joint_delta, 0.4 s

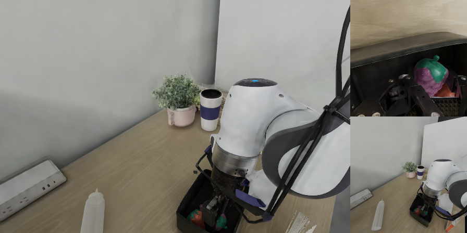R joints 6 40 15 -111 3 155 16, 586 253 34, 1 21 -98, 5 98 21, 49. Camera 481 516 507, 55 -64 -53, -77 -63 -3

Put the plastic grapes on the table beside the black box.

R437416535459507440425460
